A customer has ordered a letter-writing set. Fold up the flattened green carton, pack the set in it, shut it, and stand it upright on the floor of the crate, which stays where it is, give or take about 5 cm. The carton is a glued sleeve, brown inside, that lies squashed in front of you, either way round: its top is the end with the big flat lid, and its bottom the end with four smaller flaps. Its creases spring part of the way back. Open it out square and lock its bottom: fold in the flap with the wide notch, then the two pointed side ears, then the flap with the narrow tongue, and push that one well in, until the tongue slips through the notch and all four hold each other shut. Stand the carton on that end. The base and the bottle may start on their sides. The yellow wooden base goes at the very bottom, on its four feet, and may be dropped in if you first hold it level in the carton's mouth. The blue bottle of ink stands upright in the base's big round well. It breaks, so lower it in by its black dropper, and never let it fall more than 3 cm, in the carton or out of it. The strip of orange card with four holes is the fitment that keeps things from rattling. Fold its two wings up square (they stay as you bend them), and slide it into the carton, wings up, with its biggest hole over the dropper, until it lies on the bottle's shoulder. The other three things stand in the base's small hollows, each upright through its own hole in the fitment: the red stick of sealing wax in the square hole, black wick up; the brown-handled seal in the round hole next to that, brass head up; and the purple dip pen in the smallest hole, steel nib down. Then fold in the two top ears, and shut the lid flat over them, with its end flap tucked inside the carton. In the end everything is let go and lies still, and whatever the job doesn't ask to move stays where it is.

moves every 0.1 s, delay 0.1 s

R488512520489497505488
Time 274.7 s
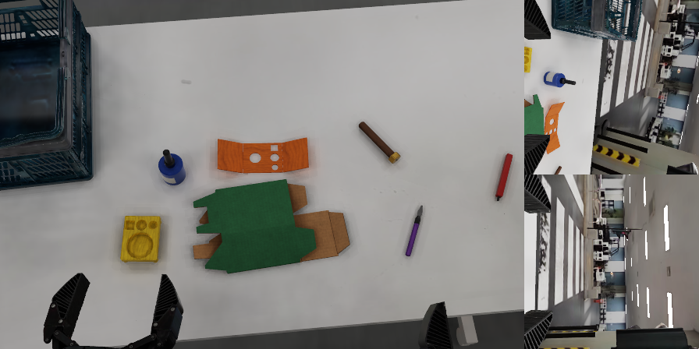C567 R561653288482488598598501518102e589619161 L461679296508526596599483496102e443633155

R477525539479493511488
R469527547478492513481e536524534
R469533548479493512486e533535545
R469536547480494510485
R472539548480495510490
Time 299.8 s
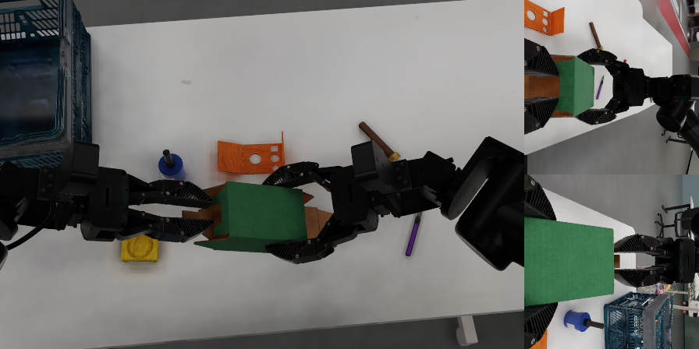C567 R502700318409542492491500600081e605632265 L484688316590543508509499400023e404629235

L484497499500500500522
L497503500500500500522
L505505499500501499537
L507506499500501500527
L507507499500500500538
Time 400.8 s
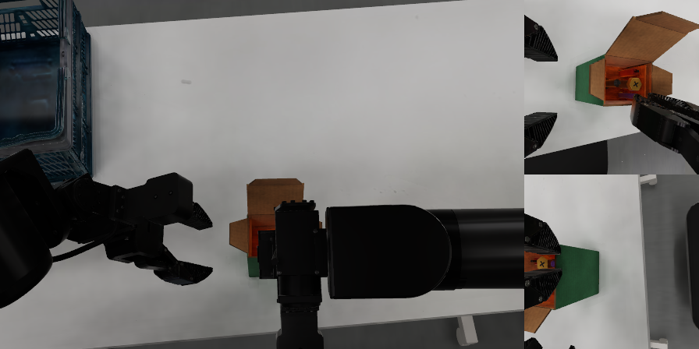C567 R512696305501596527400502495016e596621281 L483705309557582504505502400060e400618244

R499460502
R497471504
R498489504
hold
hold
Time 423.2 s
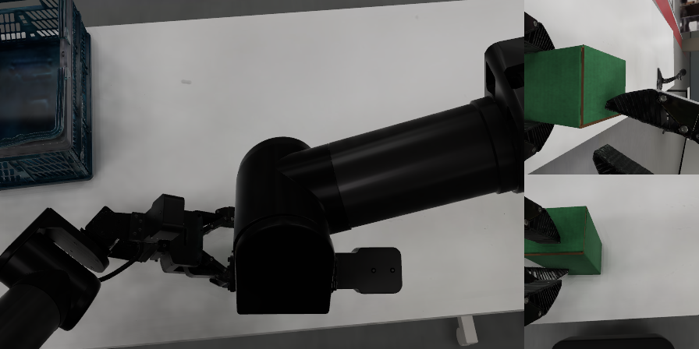C567 R507697301500596528502528404042e568597297 L506717312592539504504500400065e431642247

R525479501
R519488501
R518491501
R527491502e526484499
R533490503e530481498
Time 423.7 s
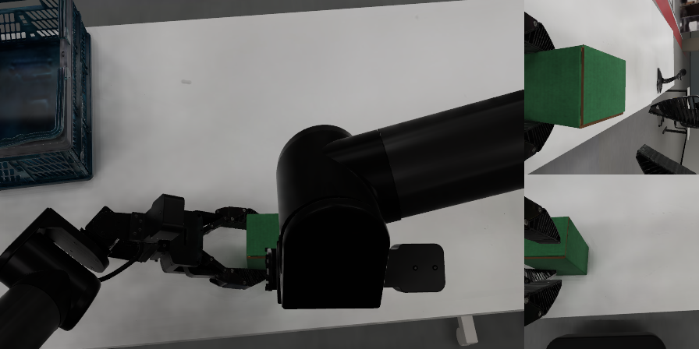C567 R518690301500596528502528404042e579592297 L506717312592539504504500400065e431642247

R533490502
R533491501
R530492501
R518495500
R514495500e512486497
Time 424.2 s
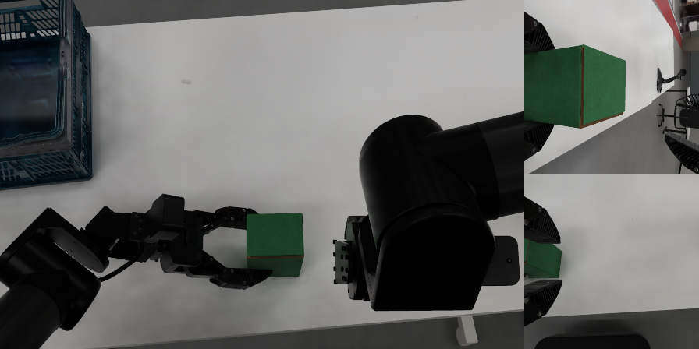C567 R534686302500596529502529404042e594586294 L506717312592539504504500400065e431642247

R514494500e512484496
R516494502
R513497500
R510497500
R508497499e505489498
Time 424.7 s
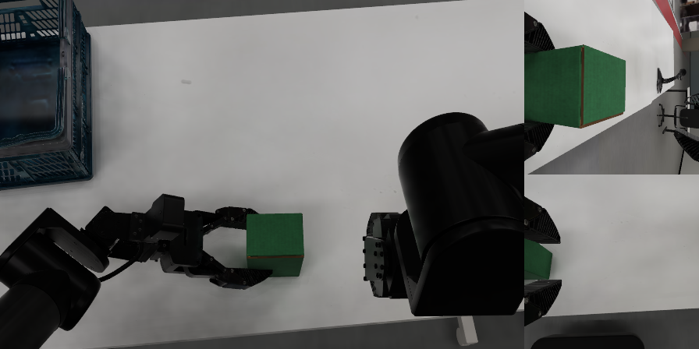C567 R540684302500596529502529404042e601582291 L506717312592539504504500400065e431642247

R507497500e504488498
R508498500
R508498500
R506498499
R503499499
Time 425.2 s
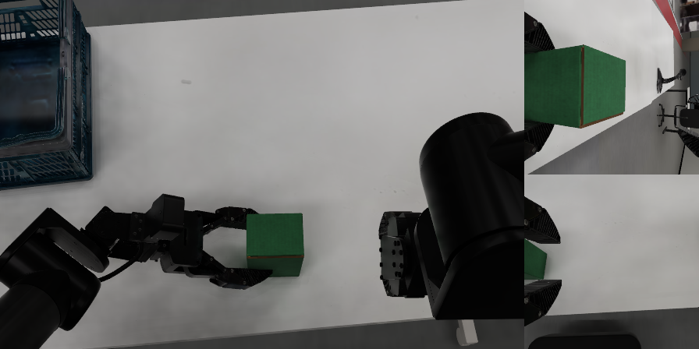C567 R544683302500596529502529404042e604580290 L506717312592539504504500400065e431642247

Re498494501
Re498494501
hold
hold
hold
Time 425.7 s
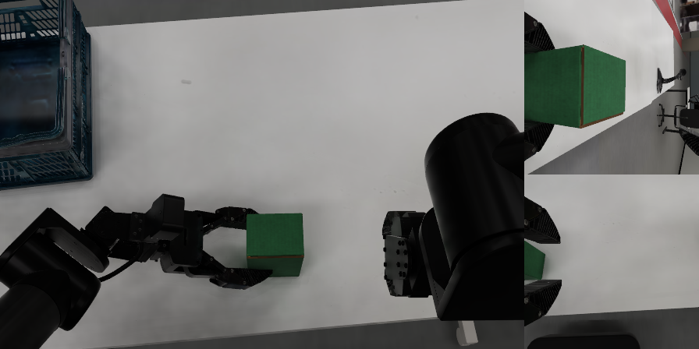C567 R545683302500596529502529404042e604578289 L506717312592539504504500400065e431642247

hold
hold
hold
hold
L500500500500500500516
L500500500500500500516
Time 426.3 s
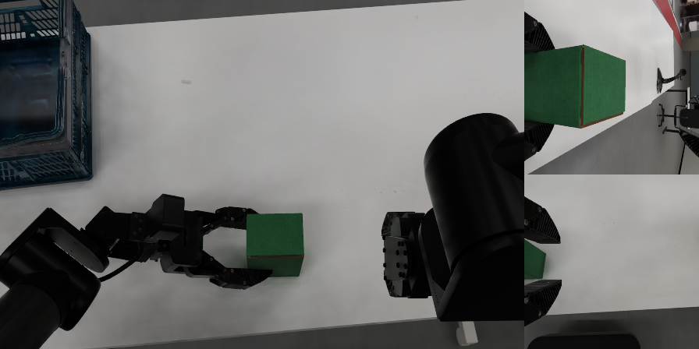C567 R545683302500596529503529404042e604578289 L506718312592539503504500400065e431642247

L501499501500500499513
L501496503501500499506
L502495503
L501496503
L500499502
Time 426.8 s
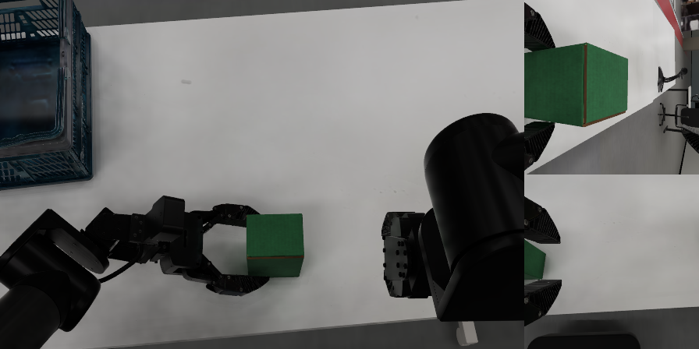C567 R545683302500596529503529404042e604578289 L506718311592539503503500400080e430641247

hold
L502493500499500507500
L503489500499500514500
L507479498500502519500
L512476495500502521500
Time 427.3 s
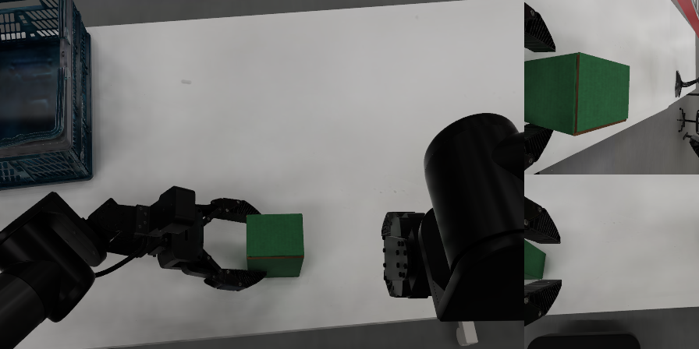C567 R545683302500596529503529404042e604578289 L505717313585553504506499400080e421636247

L511473496500502522500
L510476496499503523500
L508479498500503519500
L507483499501502515500
L503492499500501508470
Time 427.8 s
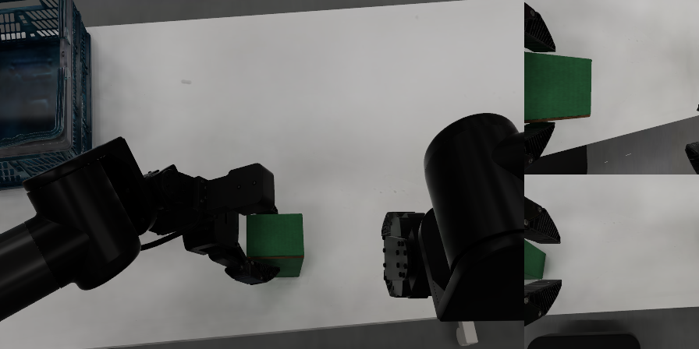C567 R545683302500596529503529404042e604578289 L507707312558581502504500400080e414625254

L504496499500501502470
L499502499500500501477
L499502499500500501486
L499502499500500501486
L499502499500500500486
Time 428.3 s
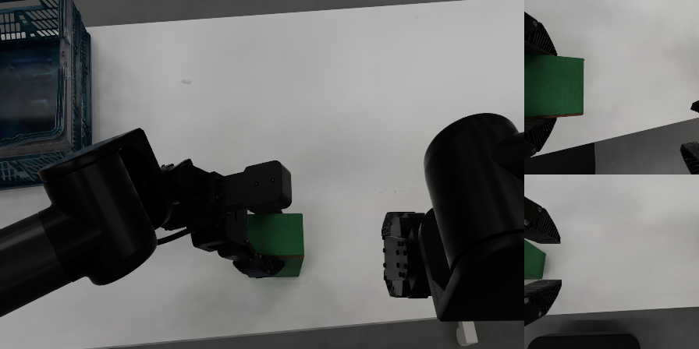C567 R545683302500596529503529404042e604578289 L509705312555584502503500400065e416624257

L499502499
L499502499
L499502499
L499502499
L499502499
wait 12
L499489499
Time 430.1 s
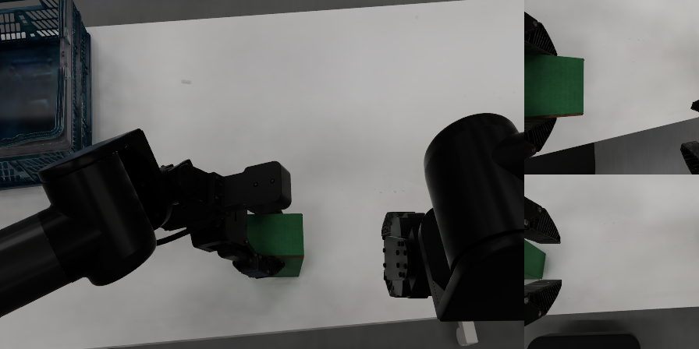C567 R545683302500596529503529404042e604578289 L509705312555584502503501400065e415623257

L499477499
L500464502501497500490
L501457505502495499490
L497452505502493499490
L494447506503490500490
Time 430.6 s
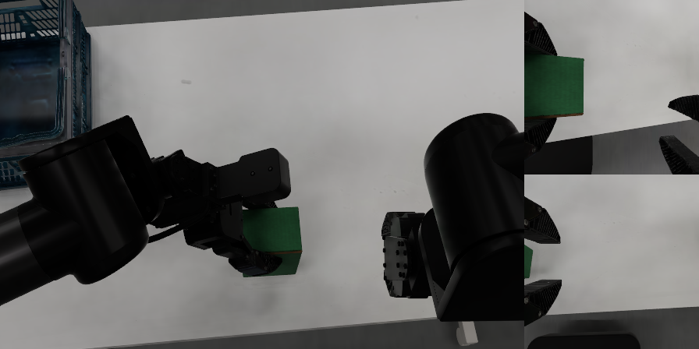C567 R545683302500596529503529404042e604578289 L506693311553585504510499400065e412620257

L488439509503487500490
L484436510503485499490
L476436516504482499490
L473439517504481499490
L468443520503479498490
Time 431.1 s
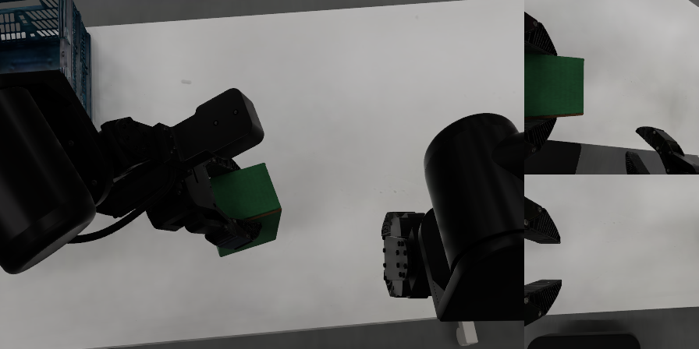C567 R545683302500596529503529404042e604578289 L496667314547586521537502407065e408616256

L464446521502477498490
L449449529502472499490e477460501
L439445534502468499490e473455495
L432447538502465498490e469453488
L428454540501463498490e471455483
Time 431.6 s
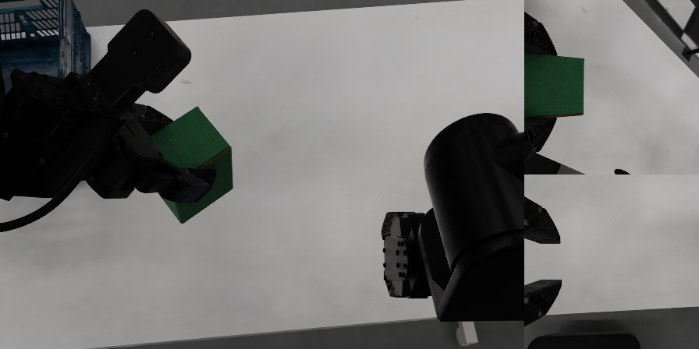C567 R545683302500596529503529404042e604578289 L479648323538585537567502426065e403607256

L430470538501466499490
L440484531500472499490
L445494529500474498490
L444497531501474499490
L445506529500475499490
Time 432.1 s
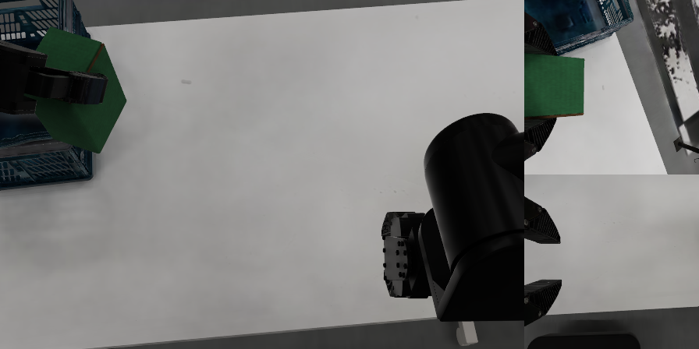C567 R545683302500596529503529404042e604578289 L446638340514584552596501473065e394595250

L448512529500476499490
L449521529501478499490
L454528528501481499490
L459536525500488499490
L464540524500493499490
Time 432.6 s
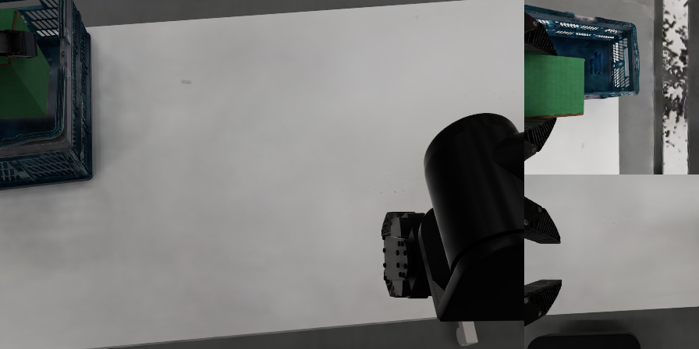C567 R545683302500596529503529404042e604578289 L420649355493584554599501511065e395598250

L468545521500496499490
L473549520
L480549516
L485547514
L490543512
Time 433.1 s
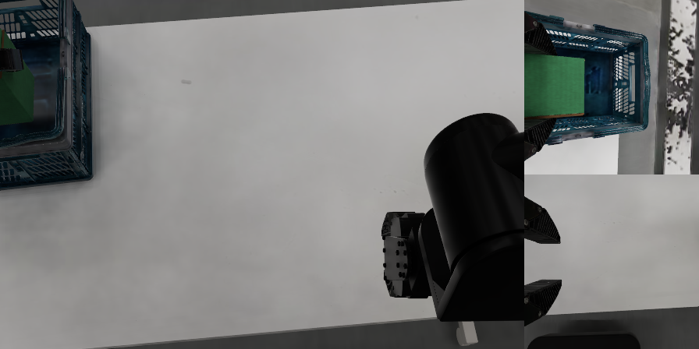C567 R545683302500596529503529404042e604578289 L405674365491584554599501515065e400603255

L492539509
L495535508
L497532507
L498529506
L498527506
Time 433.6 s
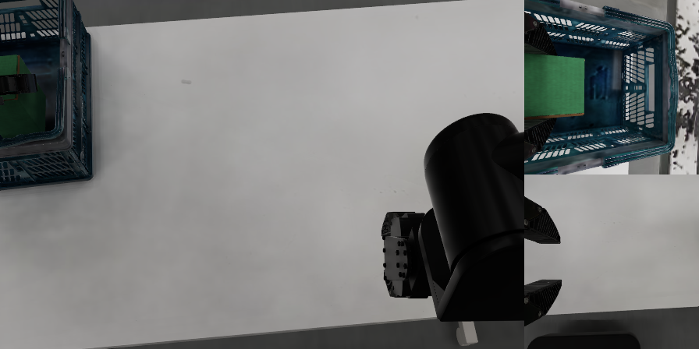C567 R545683302500596529503529404042e604578289 L402694369491584553599501515065e408609260

L499519505
L500512503
L500508504
L502508504
L502504503
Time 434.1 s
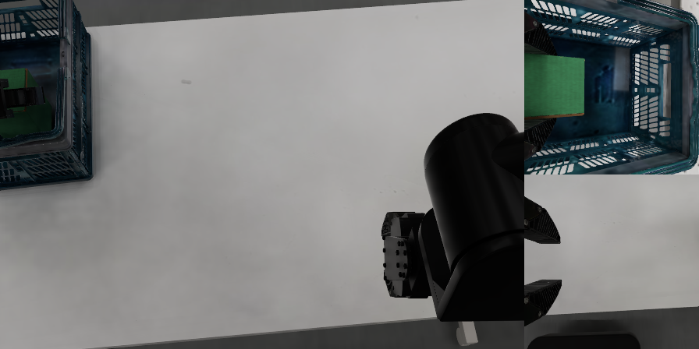C567 R545683302500596529503529404042e604578289 L401703370491584554599501515065e413612262

L502502500
L502502499
L502502499
L502502499
L502502499
L502502499
L502502499
L502502499
L502502499
L502502499
L502502499
L502502499
L502502499500500500514
L502502499500500500514
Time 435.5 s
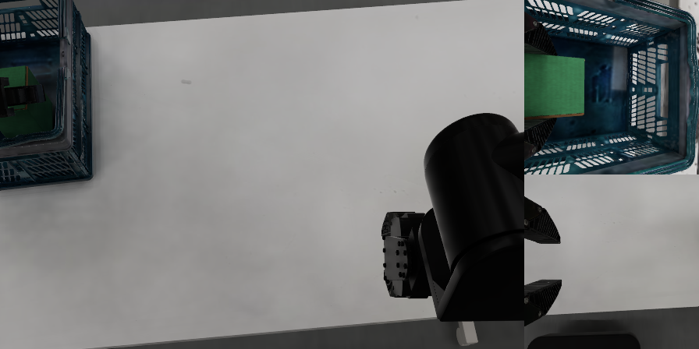C567 R545683302500596529503529404042e604578289 L401703371491584554599501516065e413612263

L502502500500501500512
L501497503501500500505
L501497502
L502498502
hold
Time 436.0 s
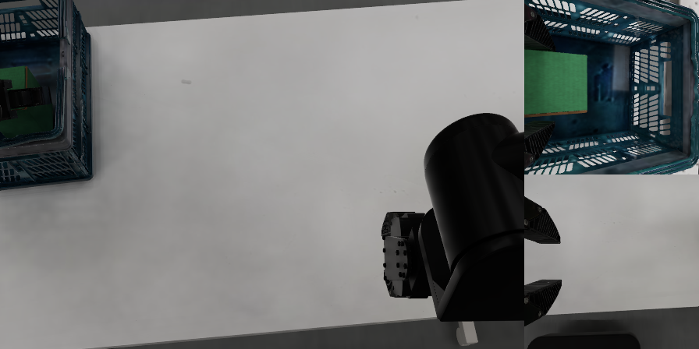C567 R545683302500596529503529404042e604578289 L402704370491584554599501515078e413613262

hold
L499498500
L499496499
L500481495
L502467492
L503458490
L506457487
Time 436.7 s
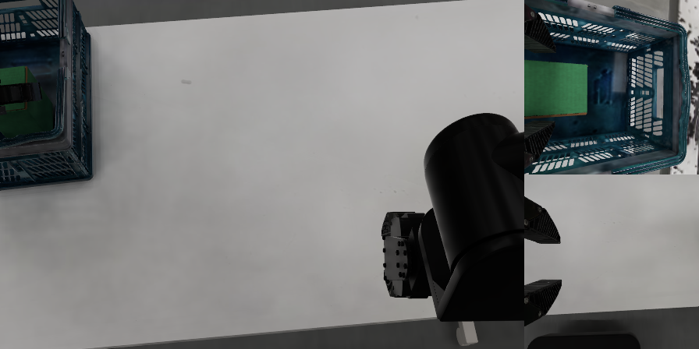C567 R545683302500596529503529404042e604578289 L401698368490584554599501516078e408611259

L506454481
L507453475
L507450472
L507450470
L506449469e483489473
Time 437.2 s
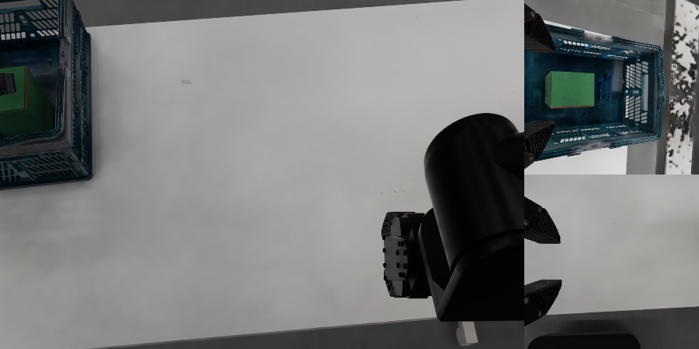C567 R545683302500596529503529404042e604578289 L403672355491584554599501517078e394603245

L506450469e485488474
L505470484
L502490496
L503501499
L502501499
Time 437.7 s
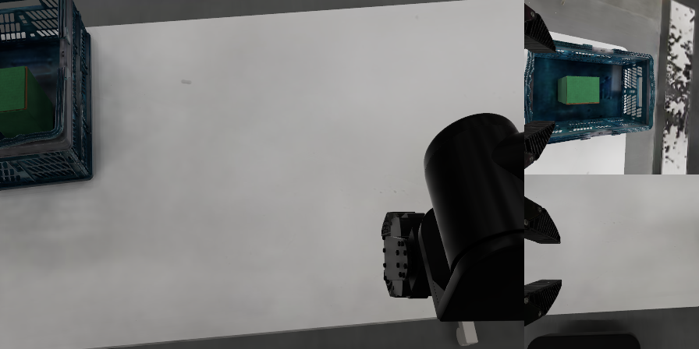C567 R545683302500596529503529404042e604578289 L404656346491583555599501516078e388599237

L502501499
L502501499
L501501499
hold
hold
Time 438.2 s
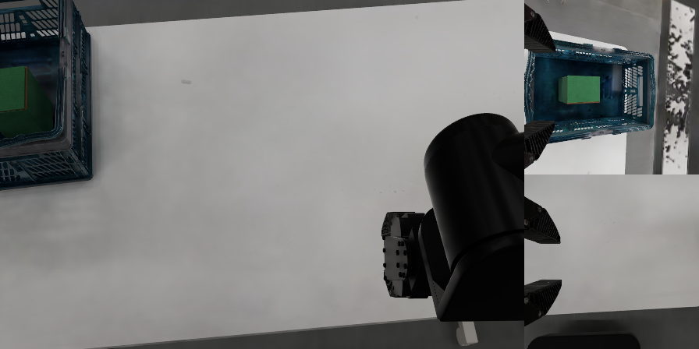C567 R545683302500596529503529404042e604578289 L404656346491583554599501516078e388599237

hold
hold
hold
hold
hold
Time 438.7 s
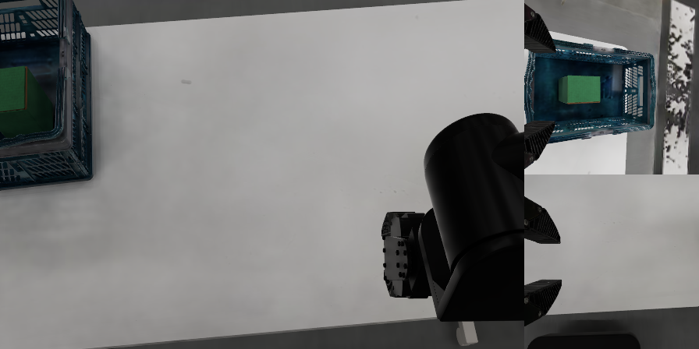C567 R545683302500596529503529404042e604578289 L404656346491583554599501516078e388599237

hold
hold
hold
hold
hold
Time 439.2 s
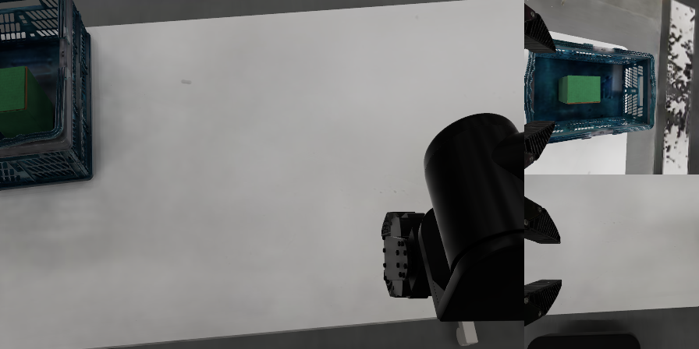C567 R545683302500596529503529404042e604578289 L404656346491583554599501516078e388599237

done
